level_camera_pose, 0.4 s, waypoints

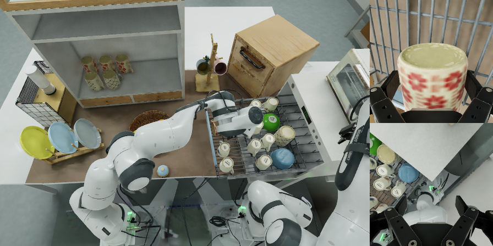R 591 659 254, 0 100 -1, 72 -1 -70, 88. L 208 943 503, -18 92 36, 19 39 -90, 87. Camera 1090, 0 87 49, 100 0 0
R648665314500600499572499430088 L552736376482592536519539410087

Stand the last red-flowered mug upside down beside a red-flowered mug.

R648665313500600499572499430088 L552736376482592536519539410040
